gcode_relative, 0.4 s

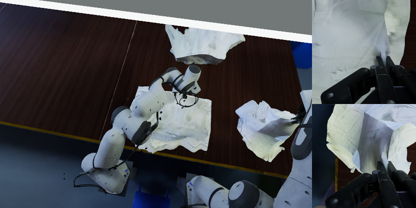R 380 -550 585, 0 0 -100, 99 11 0, 9. L 624 -93 182, 0 0 -100, 100 -1 0, 9. Camera 82 29 1218, 38 7 -92, 18 -98 0

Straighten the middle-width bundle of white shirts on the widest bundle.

T1 G91 G1 X0.0 Y0.0 Z0.0 A0.0 B0.0 C0.0 S0.0
T2 G91 G1 X-1.9 Y0.7 Z0.8 A-0.1 B0.1 C-0.2 S0.1
